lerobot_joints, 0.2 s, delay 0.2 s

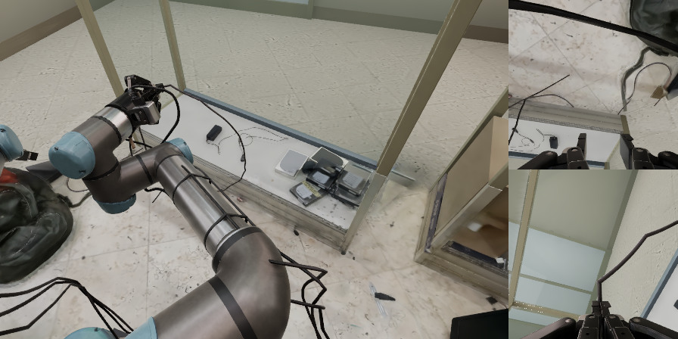R joints 145 -49 60 -178 -140 263, 551 370 674, 99 6 -14, -12 -30 -95, 4. L joints 140 -91 106 -130 -117 45, 350 720 512, 59 -1 -81, 0 100 0, 40. Camera 18 -74 1088, 63 21 -75, 32 -95 0
{"right_j1.pos": 144.8, "right_j2.pos": -49.3, "right_j3.pos": 60.3, "right_j4.pos": -178.1, "right_j5.pos": -140.3, "right_j6.pos": 263.0, "right_grip.pos": 5, "left_j1.pos": 140.3, "left_j2.pos": -91.0, "left_j3.pos": 105.9, "left_j4.pos": -129.6, "left_j5.pos": -117.0, "left_j6.pos": 44.5, "left_grip.pos": 45}

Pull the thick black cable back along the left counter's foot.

{"right_j1.pos": 144.8, "right_j2.pos": -49.3, "right_j3.pos": 60.3, "right_j4.pos": -178.1, "right_j5.pos": -140.4, "right_j6.pos": 262.9, "right_grip.pos": 0, "left_j1.pos": 140.3, "left_j2.pos": -91.0, "left_j3.pos": 105.9, "left_j4.pos": -129.6, "left_j5.pos": -117.0, "left_j6.pos": 44.5, "left_grip.pos": 45}
